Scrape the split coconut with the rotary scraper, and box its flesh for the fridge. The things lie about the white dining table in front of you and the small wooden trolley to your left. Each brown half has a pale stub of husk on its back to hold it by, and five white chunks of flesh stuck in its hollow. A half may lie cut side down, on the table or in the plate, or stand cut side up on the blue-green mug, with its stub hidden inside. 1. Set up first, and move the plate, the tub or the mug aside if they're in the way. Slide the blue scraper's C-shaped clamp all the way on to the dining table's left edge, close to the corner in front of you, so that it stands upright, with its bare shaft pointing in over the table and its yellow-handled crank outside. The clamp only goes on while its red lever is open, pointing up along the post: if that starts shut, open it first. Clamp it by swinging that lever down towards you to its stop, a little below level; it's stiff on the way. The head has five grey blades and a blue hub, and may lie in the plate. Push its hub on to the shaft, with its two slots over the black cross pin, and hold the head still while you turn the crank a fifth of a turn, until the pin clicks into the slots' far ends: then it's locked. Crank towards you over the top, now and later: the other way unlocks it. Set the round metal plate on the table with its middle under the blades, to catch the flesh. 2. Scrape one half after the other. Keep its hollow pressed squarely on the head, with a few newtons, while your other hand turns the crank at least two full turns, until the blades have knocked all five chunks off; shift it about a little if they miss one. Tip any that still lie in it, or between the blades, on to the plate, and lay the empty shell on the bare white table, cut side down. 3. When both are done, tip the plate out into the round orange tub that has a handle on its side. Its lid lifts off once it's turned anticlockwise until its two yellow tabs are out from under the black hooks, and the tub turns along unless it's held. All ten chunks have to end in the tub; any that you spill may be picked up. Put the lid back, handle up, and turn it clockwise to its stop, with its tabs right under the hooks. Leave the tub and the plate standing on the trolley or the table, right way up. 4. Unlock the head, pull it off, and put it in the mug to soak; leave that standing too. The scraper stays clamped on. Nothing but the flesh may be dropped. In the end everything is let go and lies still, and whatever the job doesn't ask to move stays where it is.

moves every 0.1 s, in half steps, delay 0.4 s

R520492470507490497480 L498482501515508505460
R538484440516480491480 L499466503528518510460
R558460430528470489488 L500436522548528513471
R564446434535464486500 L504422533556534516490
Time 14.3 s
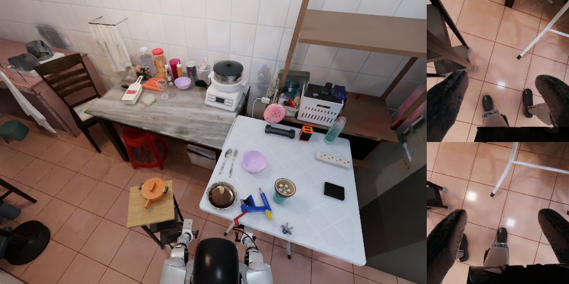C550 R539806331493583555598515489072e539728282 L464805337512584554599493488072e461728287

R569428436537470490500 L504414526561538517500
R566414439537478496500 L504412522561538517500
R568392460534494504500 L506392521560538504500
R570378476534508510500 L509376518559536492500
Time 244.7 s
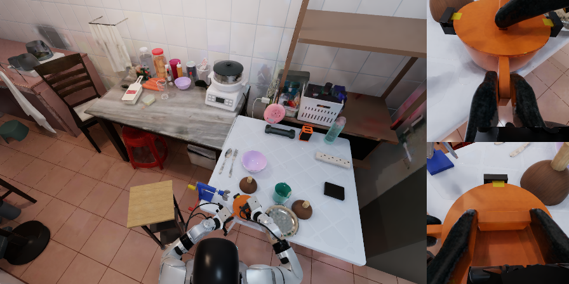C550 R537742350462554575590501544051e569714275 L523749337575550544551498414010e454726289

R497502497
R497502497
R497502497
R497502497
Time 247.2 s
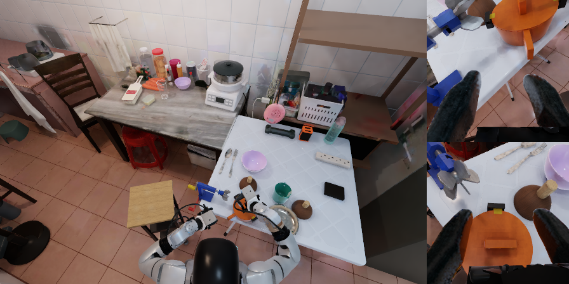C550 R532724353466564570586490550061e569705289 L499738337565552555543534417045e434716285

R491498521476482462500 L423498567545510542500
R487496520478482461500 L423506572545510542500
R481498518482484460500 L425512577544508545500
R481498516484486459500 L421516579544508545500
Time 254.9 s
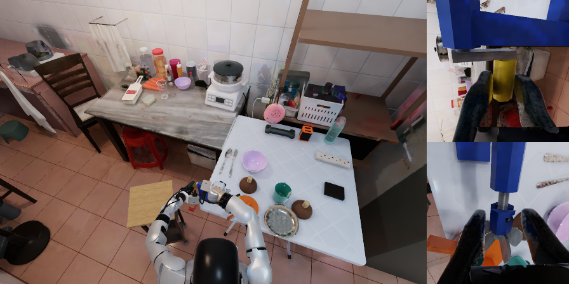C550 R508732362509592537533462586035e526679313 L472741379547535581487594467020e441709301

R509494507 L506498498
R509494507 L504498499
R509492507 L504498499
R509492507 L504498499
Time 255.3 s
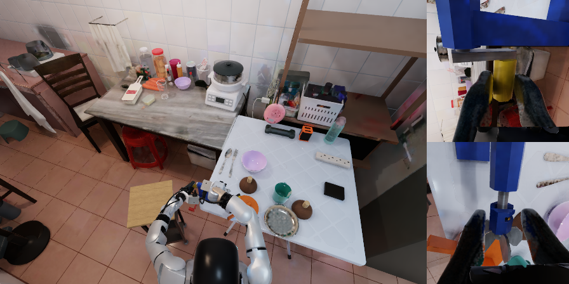C550 R508732362508593537534463586035e527679313 L472741379547535581487593467020e441709301

R509492507 L504498499
R509492507 L504498499
R509492507 L504498499
R509494507503504497465 L504498499
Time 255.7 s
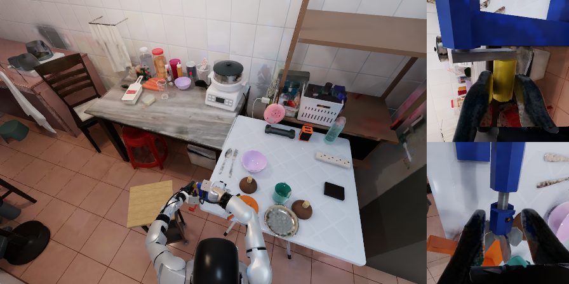C550 R508732362508593537533462586035e526679313 L472741379546535581487593467020e441709301

R507496506503504497465 L504498499
R508494510503504497477 L504498499
R507494508504502499477 L504498499
R507494508504502499477 L507504491
R508494510 L512508480
R507494508 L507500476
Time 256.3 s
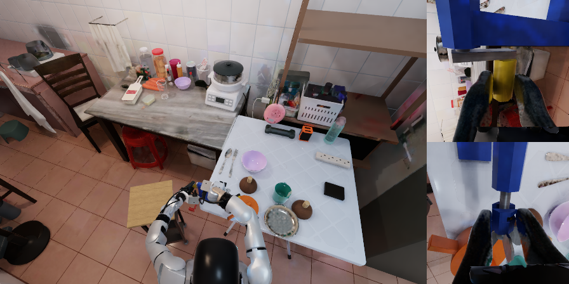C550 R508732361509593536534463586024e526679313 L472741379547535581487593467020e440709301

R507494508 L507494474
R505494507 L507486474
R505494507 L508480477
R505494507 L507474480
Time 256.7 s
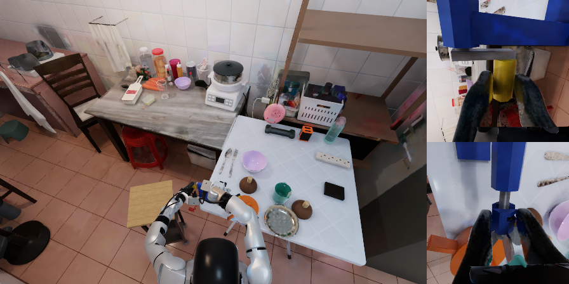C550 R508732362509593537535463586024e526680313 L471741378546534582488594468020e439709299

R505494507 L510468483
R505494507 L512462487503504497490
R505494507 L512456491503504497490
R507494506 L513458495505504496490
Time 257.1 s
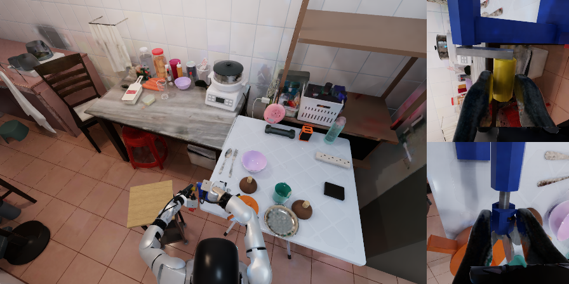C550 R508732362509593537535463586024e526680313 L470739374545536582487593466020e435709296

R507494506 L514462499504504494490
R508494503 L507482497504504494490
R510494504 L499494498506504493490
R516494502 L498500501507504495490
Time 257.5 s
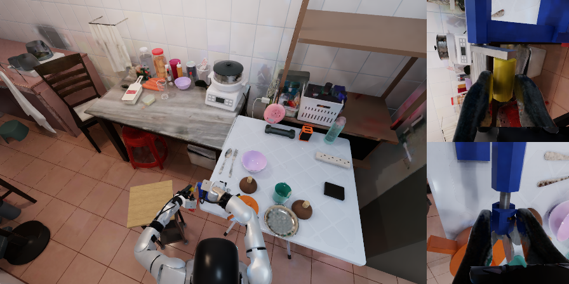C550 R508732362509593537535462586024e526680313 L469735371545538581486593465020e432707293

R520494501 L496504506505502496490
R525494499 L496504506
R527494498 L496502506
R525494499 L495500504
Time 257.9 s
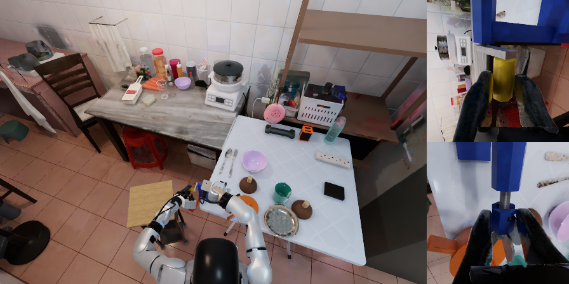C550 R508732362508593537534463586024e528679314 L469734371547536581488593465020e431706292

R527496498 L497500503
R530496494 L495500504
R529496493 L495500504
R524494495 L495500504
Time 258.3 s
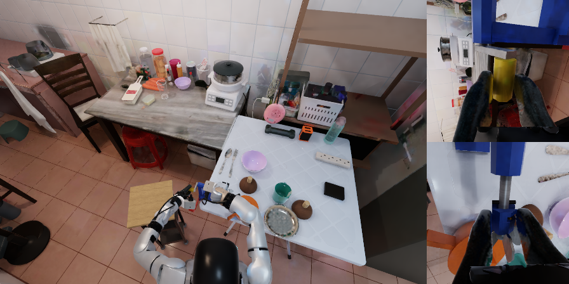C550 R512732361509592537534462586024e532679314 L469735371548535580489593466020e431707293

R518494497 L495500504
R511494500 L495500504
R507496501 L497500503
R506494504 L497500503
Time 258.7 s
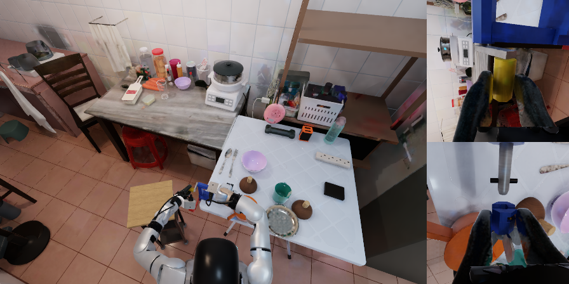C550 R516732359510592537534462586024e536679314 L469735371548535580489593466020e431707293

R506494504 L497498503
R504494505 L497498503
R504494505 L497498503
R504494505 L497498503
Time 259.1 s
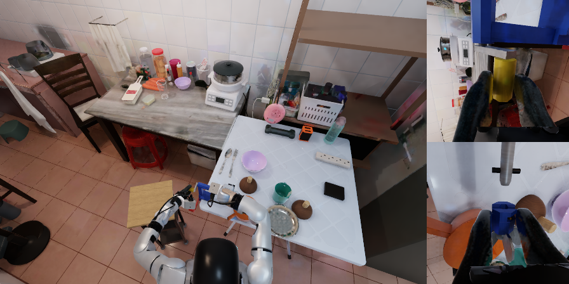C550 R518732358510592537534462586024e538679314 L469735371548535580488593466020e432707293

R504494505 L497498503
R504494505 L497498503
R504494505 L497498503
R503494503 L497498503
R501496504 L497498503
R501496504 L496498501
L496498501
L496498501
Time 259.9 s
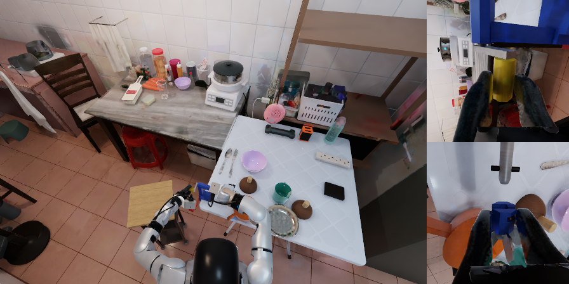C550 R518732358510592537534462586024e538679314 L469735371548535580488593466020e432707293

L496498501
L496498501
L496498501
L496498501
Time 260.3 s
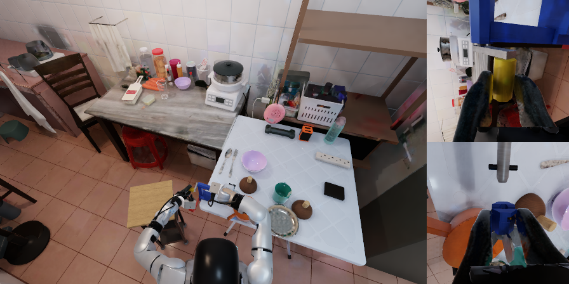C550 R518732359510592537535462586024e539678314 L469735371548535580488593466020e432707293

L496498501
L496498501
L496498501
R521472494500502500490 L498498501500500500526
R543444489501506504490 L500500500500500500526
R571436493500522517490 L485492478498500501522
R578448497500536532490 L466496451495498504505
R581458509501546540490 L458486437494498502500
R578466512501548545490 L463476439
R577470515503550544490 L467470444
R579470516506552543490 L467468449
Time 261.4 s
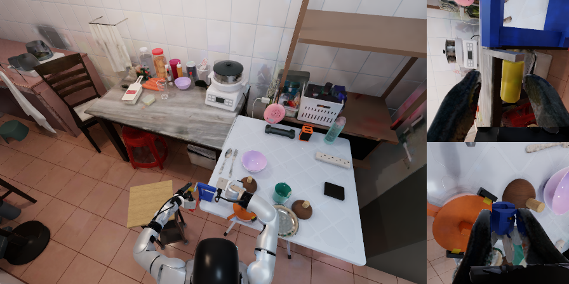C550 R528723359509592539545461581024e546674311 L468732369549532581488594469045e430706291

R579474516509554539490 L477482468
R581476515511556539490 L486496486496496500500
R583484514515558533490 L491510495494496500500
R582486512517558528490 L487516494493496503500
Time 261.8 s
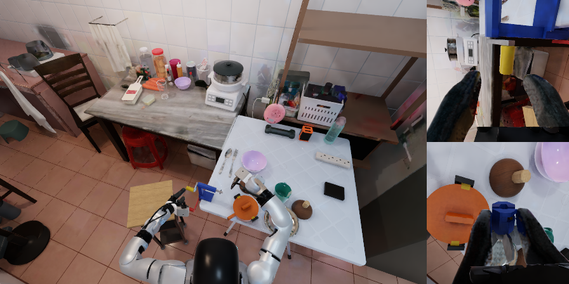C550 R544716362499592540574474561024e556672307 L462727359549533581488594469046e423700282

R578494508520558522490e527508481 L485520495493494503500
R578496506520560518490e528512478 L483520496491494504500
R573502505523560515490 L483520496491494504500
R565506506526560511490 L485520495491496504500
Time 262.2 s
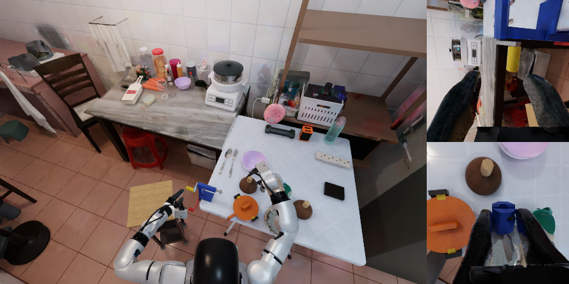C550 R559712364497588548594486530024e561673304 L462723357550531581490595470046e422696279

R565502506527558509490 L485520495493496505500
R559494509528554506490 L483520496493496505500
R551492510526546505490 L483520496491494506500
R545494506521542504490 L483522496491494506500
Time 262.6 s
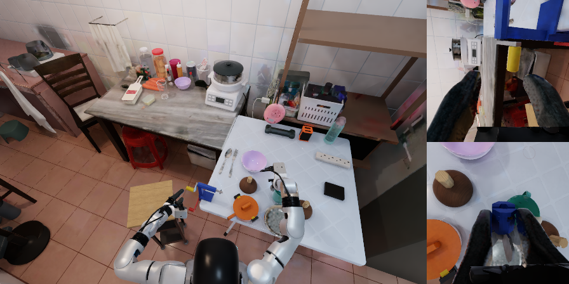C550 R575713365512582556599491491024e566676300 L462723357550531581490595470046e422696279

R524492506515524505490 L481522497491494506500
R506494504508510503490 L483522496491496506500
R494498502 L483522496491496506500
R494502500 L483522496491496506500
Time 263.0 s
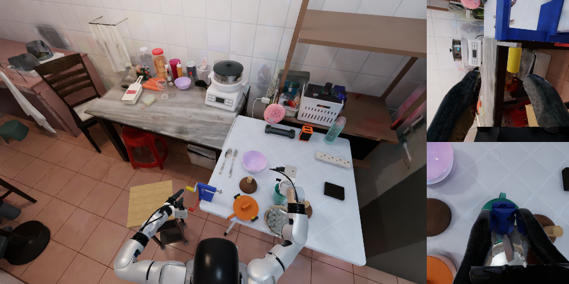C550 R587715365530574560591496459024e569682298 L462723356550531581490595470046e422696279

R492502501 L481522497491494506500
R493502503 L481522497491494506500
R493502503 L481522497491494506500
R492502501 L483522496491494506500
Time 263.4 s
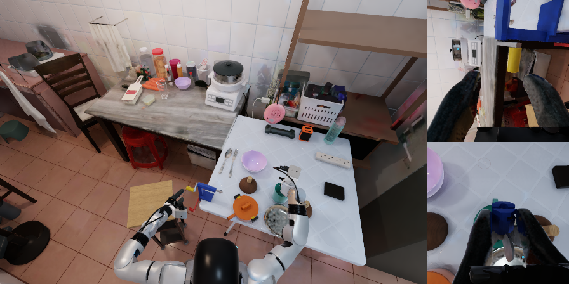C550 R589714366535572560588498452024e570684297 L462723356551531581490595470046e422696279

R492500501 L483522496491494506500
R493500503 L486516497495496504500
R494500502 L490514497494498502500
R494502502 L490514497494498502500
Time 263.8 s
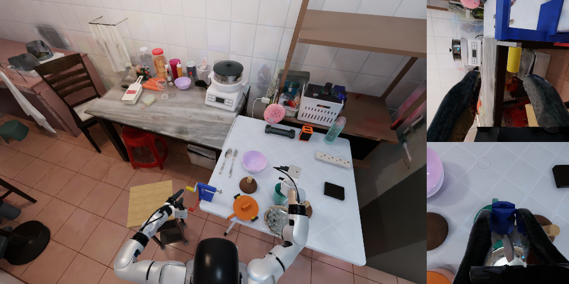C550 R589714366535572560587498452024e570684297 L462723356550531581490595470046e422696279

R492502501 L488514498495496504500
R492500501 L490514497495496504500
R492500501 L490514497495498504500
R494502500 L492514497
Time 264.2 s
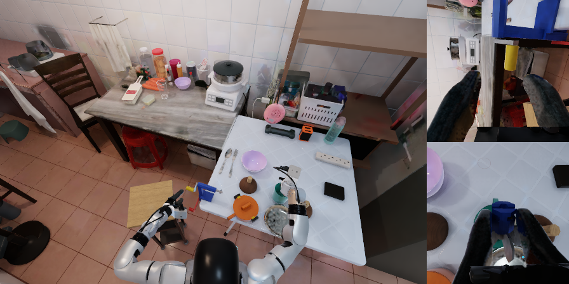C550 R589714366535572560587498452024e570684297 L461724356549532581490594469046e421696279

R494502500 L490514497494498502500
R494502500 L488514498495496504500
R494500502 L488514498495496504500
R494500500 L490514497494496502500
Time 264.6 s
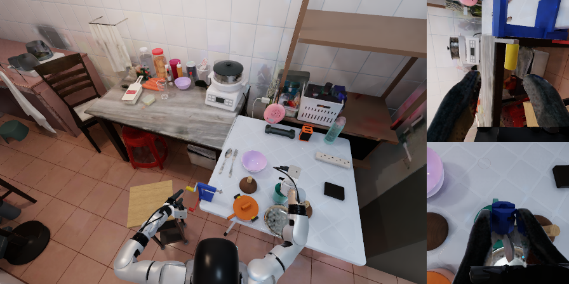C550 R589714366535572560588498452024e570684297 L461724356549532581490594469046e421696279

R496500500 L492514497
R494500502 L492514497
L492514497
L492514497
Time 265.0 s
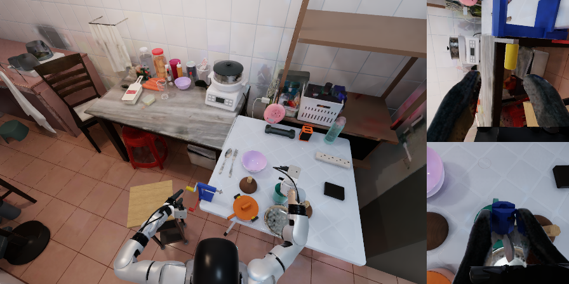C550 R589714366535572560588498452024e570684297 L461724356549532581490594469046e421696279

L492514497
R496500501 L492510497
L495508498
L496504500
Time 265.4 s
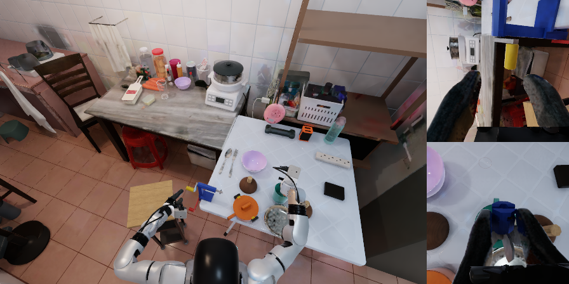C550 R589714366534572560588498452024e570684297 L461724356549533581489594468046e421696279

L496502500
L496502500
R501510508 L497502499
R507520517 L496502500
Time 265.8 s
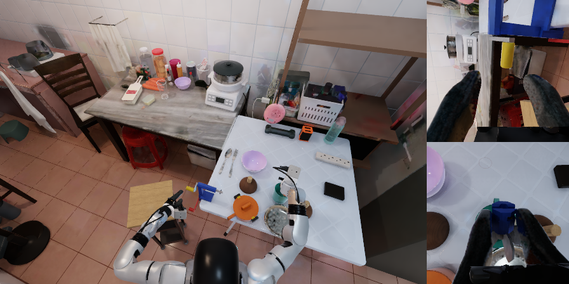C550 R589714366534572561588499452024e570684297 L460725356548534581489594467046e421696279

R515532522 L496502500
R522542522
R520554513
R517558504
R513558499
R506558498
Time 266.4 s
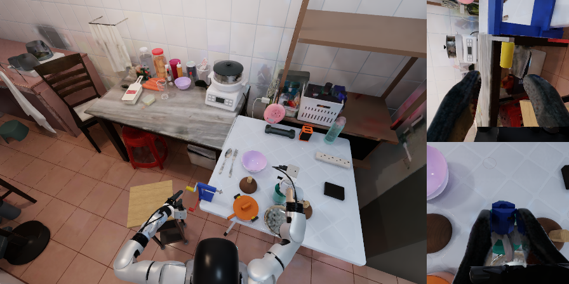C550 R589719370532572562588501453024e567685300 L460725356548534581490594466046e421696279

R503554497
R502550495
R501542497
R500536500
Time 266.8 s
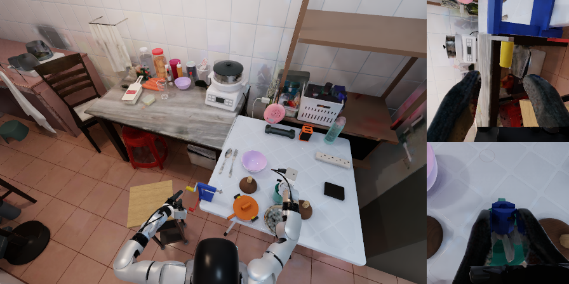C550 R590729370532572561588500453024e565688301 L460726356548535581489594466046e421696279

R504528499
R507526495
R507518495
R506510498
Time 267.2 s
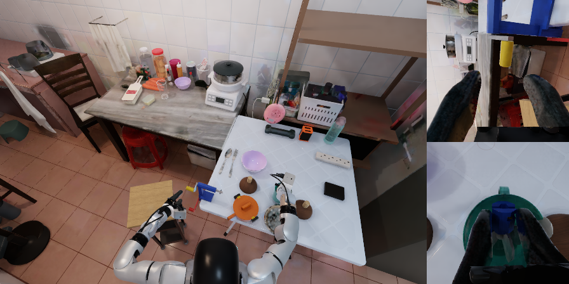C550 R590736370532572561588501452024e565693301 L460726356548535581489593466046e421696279

R507504497
R505504496
hold
hold
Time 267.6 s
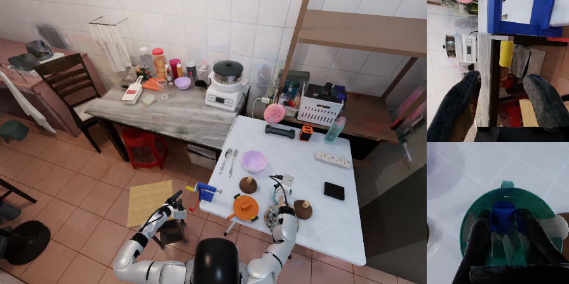C550 R590740370533572562588501452024e564694301 L460726356548535581489593466046e421696279

R504500499
R506500498
R506502498
R504500499
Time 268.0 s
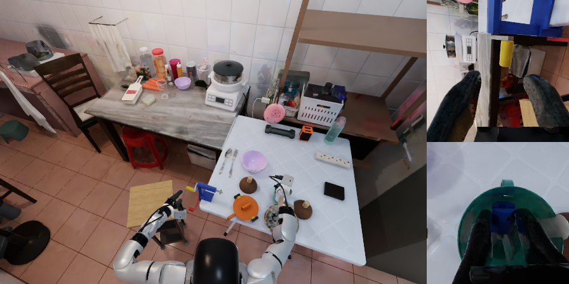C550 R590740370532572561588501453024e564694301 L460726356548535581489593466046e421696279

hold
hold
hold
hold
R503500501500500500514
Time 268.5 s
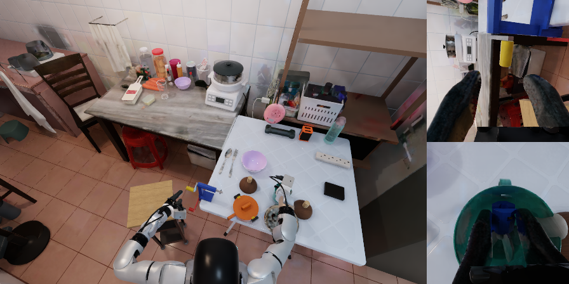C550 R590740370533572561588500452024e564694301 L460726356548535581489593466046e421696279

R504498505500500500507
R503500503500502500505
R502504499
R496480491
R493458483
R479432474
R466422468
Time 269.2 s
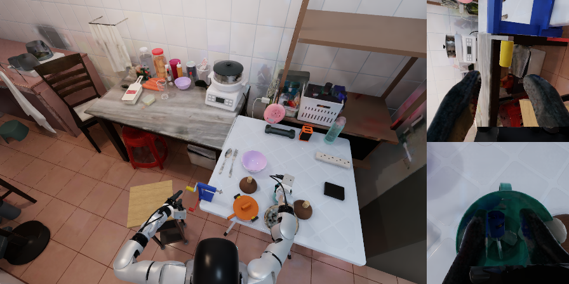C550 R591740370533572561588500452031e564694302 L460726356548535581489593466046e421696279

R458410450
R451406438
R459434456501496504500
R471462486504494505500e506506489
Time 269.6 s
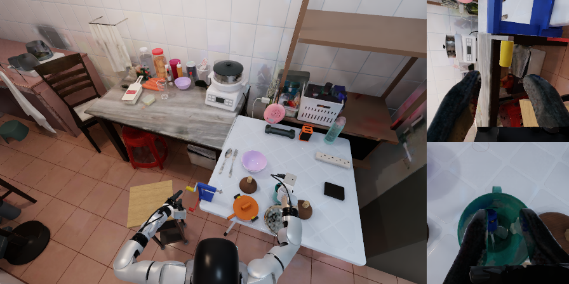C550 R591730366536571560587497450031e569692296 L460726356548535581489593466046e421696279

R490490497e498512501
R501496497
R506496498
hold
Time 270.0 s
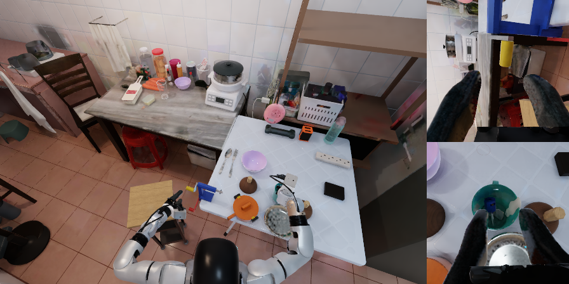C550 R585719358535572560588498452031e575690289 L460726356548535581489593466046e421696279

hold
hold
hold
hold
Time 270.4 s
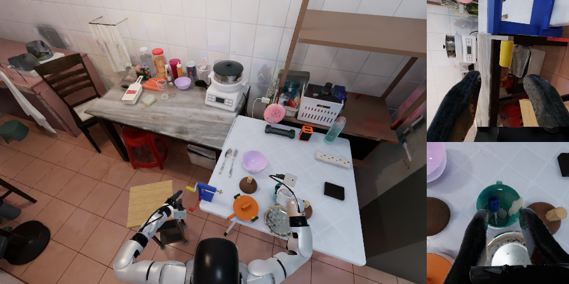C550 R584718358534572561588499453031e574691289 L460726356548535581489593466046e421696279

hold
hold
hold
hold
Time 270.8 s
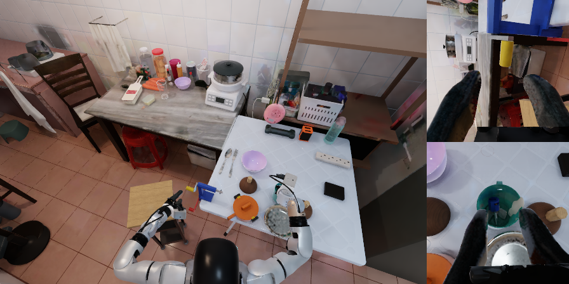C550 R584718358533572561588499453031e574691289 L460726356548535581489593466046e421696279

hold
hold
hold
hold
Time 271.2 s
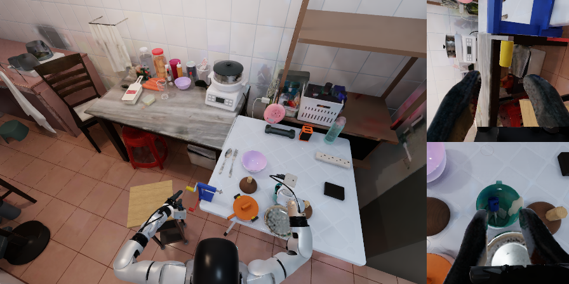C550 R584718358533572561588500453031e574691289 L460726356548535581489593466046e421696279

done
